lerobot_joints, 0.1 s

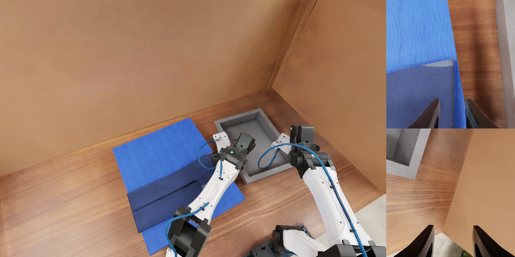R joints -26 64 56 -43 33 -63, 220 -463 235, 22 -73 -65, 31 -58 75, 33. L joints -58 142 138 -60 -30 -45, 380 -186 147, 62 -4 -78, -8 -100 -1, 23. Camera 30 85 905, 55 -25 -80, -41 -91 0
{"right_j1.pos": -26.3, "right_j2.pos": 63.9, "right_j3.pos": 56.4, "right_j4.pos": -42.8, "right_j5.pos": 33.4, "right_j6.pos": -62.7, "right_grip.pos": 35, "left_j1.pos": -57.8, "left_j2.pos": 142.5, "left_j3.pos": 137.8, "left_j4.pos": -60.5, "left_j5.pos": -30.3, "left_j6.pos": -45.3, "left_grip.pos": 24}

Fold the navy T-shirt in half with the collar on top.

{"right_j1.pos": -26.3, "right_j2.pos": 63.9, "right_j3.pos": 56.4, "right_j4.pos": -42.8, "right_j5.pos": 33.4, "right_j6.pos": -62.7, "right_grip.pos": 36, "left_j1.pos": -56.8, "left_j2.pos": 146.1, "left_j3.pos": 138.1, "left_j4.pos": -58.9, "left_j5.pos": -30.2, "left_j6.pos": -43.3, "left_grip.pos": 24}
